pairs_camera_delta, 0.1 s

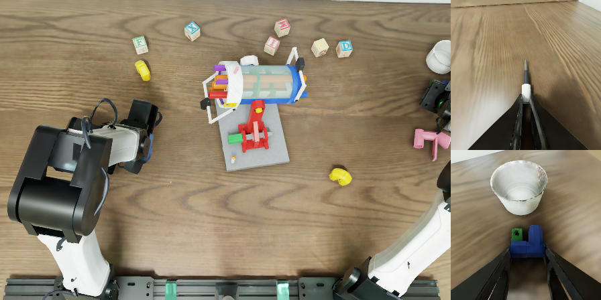R 541 -147 956, 24 -39 89, 93 37 -9, 44. L -327 -7 877, -82 -3 58, 26 -92 31, 13. Camera 856, 4 -31 -95

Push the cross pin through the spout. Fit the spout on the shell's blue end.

R: position x=+0 y=-9 z=-23 rotation rx=-0.1 ry=+0.3 rz=-0.2 grip=-44 | L: position x=+0 y=+0 z=+0 grip=-13
